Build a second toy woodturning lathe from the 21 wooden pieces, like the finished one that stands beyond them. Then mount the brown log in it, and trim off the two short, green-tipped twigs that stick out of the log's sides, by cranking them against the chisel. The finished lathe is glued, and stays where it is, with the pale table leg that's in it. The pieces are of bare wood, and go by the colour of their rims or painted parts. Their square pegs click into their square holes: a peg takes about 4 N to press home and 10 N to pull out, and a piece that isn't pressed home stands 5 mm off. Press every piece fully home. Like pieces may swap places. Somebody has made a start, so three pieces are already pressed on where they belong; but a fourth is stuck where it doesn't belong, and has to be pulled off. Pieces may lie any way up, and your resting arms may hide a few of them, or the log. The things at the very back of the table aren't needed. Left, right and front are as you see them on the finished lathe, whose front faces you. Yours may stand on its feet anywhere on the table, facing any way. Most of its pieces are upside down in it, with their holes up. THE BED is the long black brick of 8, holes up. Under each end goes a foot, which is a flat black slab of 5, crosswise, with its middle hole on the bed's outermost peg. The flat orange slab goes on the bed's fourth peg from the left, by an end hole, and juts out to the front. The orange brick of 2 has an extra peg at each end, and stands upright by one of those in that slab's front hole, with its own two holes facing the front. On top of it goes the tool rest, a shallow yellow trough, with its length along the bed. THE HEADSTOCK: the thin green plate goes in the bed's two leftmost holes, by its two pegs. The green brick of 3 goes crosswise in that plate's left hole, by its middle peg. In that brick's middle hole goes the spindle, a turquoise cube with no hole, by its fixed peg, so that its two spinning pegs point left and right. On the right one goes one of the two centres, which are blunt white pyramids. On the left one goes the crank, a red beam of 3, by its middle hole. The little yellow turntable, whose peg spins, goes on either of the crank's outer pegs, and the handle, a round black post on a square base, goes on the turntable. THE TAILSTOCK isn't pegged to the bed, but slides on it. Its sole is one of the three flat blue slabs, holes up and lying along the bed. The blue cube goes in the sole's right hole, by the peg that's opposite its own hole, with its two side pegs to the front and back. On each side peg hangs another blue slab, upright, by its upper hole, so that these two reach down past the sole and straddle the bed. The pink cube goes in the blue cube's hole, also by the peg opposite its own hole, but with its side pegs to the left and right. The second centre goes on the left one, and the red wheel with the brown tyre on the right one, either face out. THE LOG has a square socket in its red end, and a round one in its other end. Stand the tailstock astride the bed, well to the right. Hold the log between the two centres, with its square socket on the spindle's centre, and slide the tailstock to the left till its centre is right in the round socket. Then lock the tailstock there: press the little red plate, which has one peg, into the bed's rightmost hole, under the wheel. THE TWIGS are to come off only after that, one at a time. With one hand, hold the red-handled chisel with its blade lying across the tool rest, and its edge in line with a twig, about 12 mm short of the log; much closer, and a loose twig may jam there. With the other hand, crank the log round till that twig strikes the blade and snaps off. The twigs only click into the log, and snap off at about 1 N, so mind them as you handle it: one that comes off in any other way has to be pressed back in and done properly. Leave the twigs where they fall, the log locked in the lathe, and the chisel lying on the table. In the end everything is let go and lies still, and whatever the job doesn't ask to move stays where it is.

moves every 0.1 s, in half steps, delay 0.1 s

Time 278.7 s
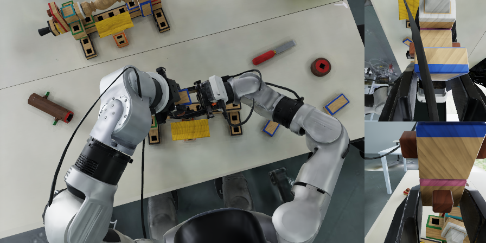C580 R494661288405492471471497596031e571649274 L501647290544589514470500596031e470603240

R500508498
R502506499
R502504500
R500504500
R500504500
R502504500
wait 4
R500500500
L500500500
L500500500500500500520
L500500500500500500520
L500500500500500500516
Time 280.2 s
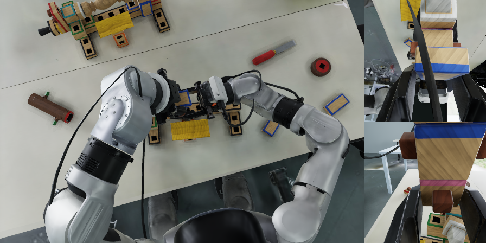C580 R494662288404493471471498596031e571649274 L501648289544589512471501596048e470603240

hold
hold
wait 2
R508496502500500502490 L500486502
R515496506497500503490 L500474502502500500500
